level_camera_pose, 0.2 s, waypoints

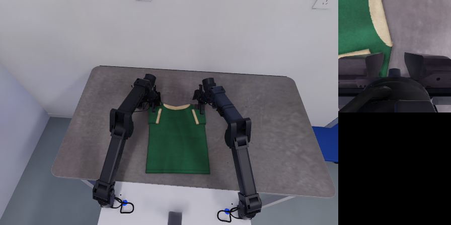R 155 942 700, -38 85 37, 1 -39 92, 37. L -49 954 698, 38 91 18, -2 21 -98, 13. Camera 972, 1 83 55, 100 -1 0
R539735425462585537501461592037 L488738424538591518498521402013

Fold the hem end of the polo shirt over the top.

R539739426462585536501462593019 L487740424536592518498520402000
